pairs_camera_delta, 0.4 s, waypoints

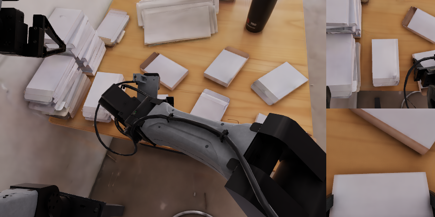R -28 -17 604, 13 -29 95, 99 0 -14, 86. L -246 -125 387, 24 -4 97, 97 11 -23, 98. Camera 546, -10 -46 -88

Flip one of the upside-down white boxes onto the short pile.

R: position x=+33 y=-35 z=-54 rotation rx=+4.9 ry=-12.6 rz=+9.8 grip=-3 | L: position x=+56 y=-1 z=+2 rotation rx=+4.4 ry=+15.8 rz=-14.3
